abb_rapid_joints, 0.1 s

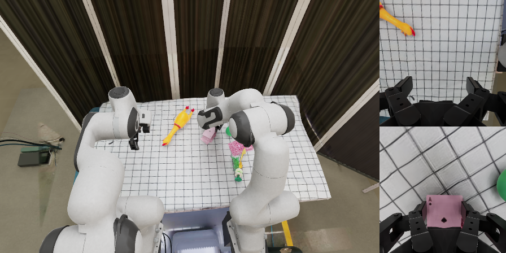R joints 6 27 7 -123 -8 150 6, 551 -124 33, 0 -1 -100, -54 -84 1, 52. L joints 1 -41 0 -155 0 113 46, 326 257 298, 0 0 -100, -100 0 0, 85. Camera -198 30 1210, 54 -1 -84, -3 -100 0
T_ROB_R: MoveAbsJ [5.5,27.4,7.0,-123.3,-7.9,150.3,6.0], vmax, fine, tool0;
T_ROB_R: g_MoveTo 52.5;
T_ROB_L: MoveAbsJ [1.1,-41.1,0.2,-154.5,0.1,113.2,46.1], vmax, fine, tool0;
T_ROB_L: g_MoveTo 84.9;

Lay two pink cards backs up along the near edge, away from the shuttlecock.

T_ROB_R: MoveAbsJ [4.7,26.9,7.6,-123.6,-6.9,149.6,5.0], vmax, fine, tool0;
T_ROB_R: g_MoveTo 35.4;
